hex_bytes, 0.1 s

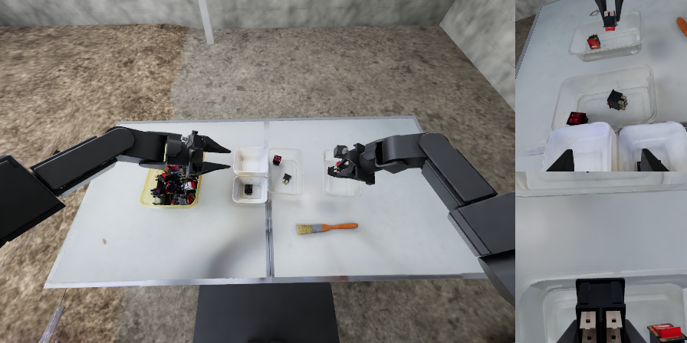R 242 545 308, -45 87 20, 17 -14 98, 23. L -84 441 288, 90 41 12, 0 29 -96, 36. Base. Camera 640, -1 87 49, 100 1 0

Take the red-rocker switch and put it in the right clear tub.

7C08117F18277D77FCD0E80A7FF7F57FE8097FEA16800800800
